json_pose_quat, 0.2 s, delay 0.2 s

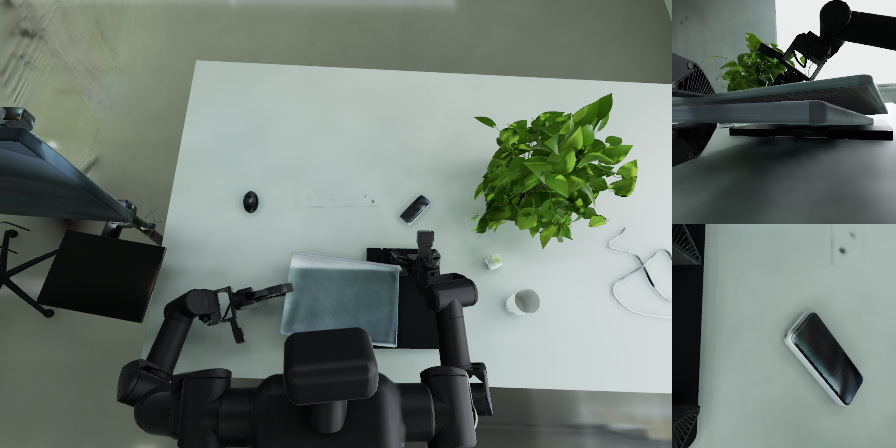R 474 -282 7, 61 4 -79, 2 -100 -4, 108. L 327 125 72, 25 -97 -6, 2 7 -100, 23. Camera 57 -14 1343, 36 -1 -93, 0 -100 1
{"right": {"position": [0.474, -0.282, 0.007], "rotation": [0.022, -0.946, -0.003, -0.324], "gripper": 0.108}, "left": {"position": [0.327, 0.125, 0.072], "rotation": [0.100, -0.080, 0.725, -0.677], "gripper": 0.023}}

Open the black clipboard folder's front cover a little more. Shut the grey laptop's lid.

{"right": {"position": [0.461, -0.283, -0.008], "rotation": [0.022, -0.952, -0.003, -0.306]}, "left": {"position": [0.322, 0.191, 0.067], "rotation": [0.104, -0.089, 0.731, -0.669], "gripper": 0.000}}
